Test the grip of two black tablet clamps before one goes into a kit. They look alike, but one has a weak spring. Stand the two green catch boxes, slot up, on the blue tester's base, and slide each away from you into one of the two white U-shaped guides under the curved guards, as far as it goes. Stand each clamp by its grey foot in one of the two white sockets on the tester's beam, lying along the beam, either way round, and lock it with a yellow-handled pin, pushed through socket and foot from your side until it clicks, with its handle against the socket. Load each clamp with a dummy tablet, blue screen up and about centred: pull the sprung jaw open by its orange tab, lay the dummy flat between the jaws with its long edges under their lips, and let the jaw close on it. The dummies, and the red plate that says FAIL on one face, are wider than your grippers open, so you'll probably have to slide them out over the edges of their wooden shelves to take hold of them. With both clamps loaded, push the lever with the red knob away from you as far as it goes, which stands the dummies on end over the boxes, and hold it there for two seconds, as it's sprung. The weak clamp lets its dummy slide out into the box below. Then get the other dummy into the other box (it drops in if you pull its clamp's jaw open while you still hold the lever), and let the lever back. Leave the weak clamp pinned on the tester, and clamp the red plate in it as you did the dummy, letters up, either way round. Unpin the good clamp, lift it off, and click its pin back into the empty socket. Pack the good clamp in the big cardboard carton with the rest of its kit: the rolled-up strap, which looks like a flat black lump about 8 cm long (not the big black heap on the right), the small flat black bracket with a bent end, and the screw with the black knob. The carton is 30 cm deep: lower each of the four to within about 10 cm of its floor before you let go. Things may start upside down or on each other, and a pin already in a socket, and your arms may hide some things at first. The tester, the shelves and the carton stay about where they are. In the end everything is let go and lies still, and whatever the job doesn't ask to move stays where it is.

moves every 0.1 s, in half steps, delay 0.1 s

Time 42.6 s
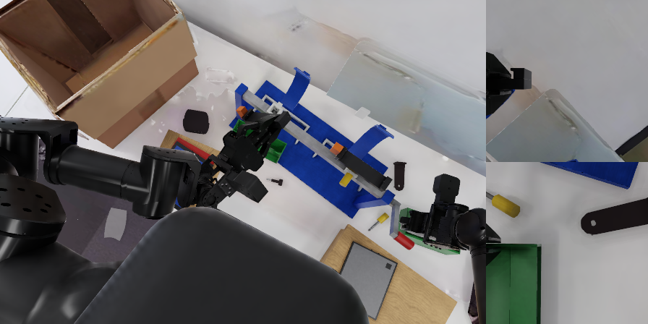C579 R623732251500600501594500467003e601627194 L523659308570505571548570448010e403635279

L505494493557506556491e540500533
L503496494558506558491e555496543
L520516508538504537491
L534530521522504516491
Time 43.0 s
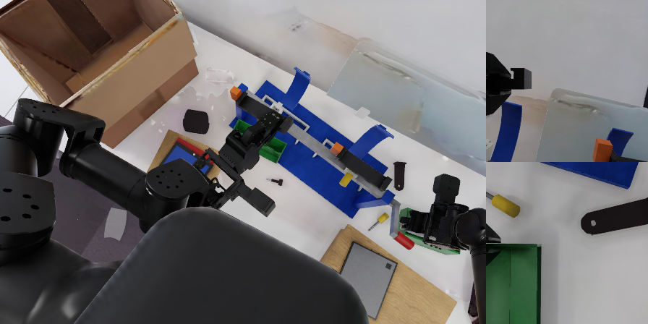C579 R623732251500600501594500467003e601627194 L524658308570505571512597481010e412635286

L531532529516502509491
L517518516509502504491
L515512512506500503491
L516514514507500505491
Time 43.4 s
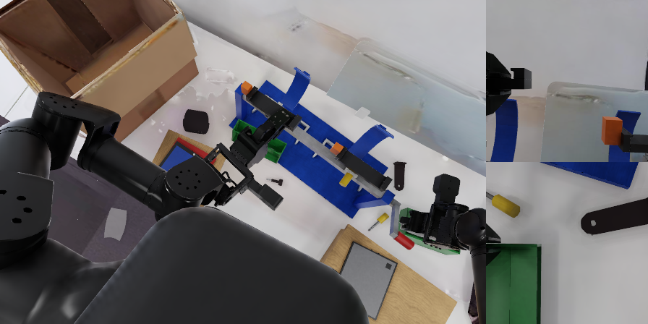C579 R623732251500600501594500467003e601627194 L529664312571503570506599491010e419636289

L515514515509500504491
L512512514506500503491
L512510510505502502491
L509506509505502502491
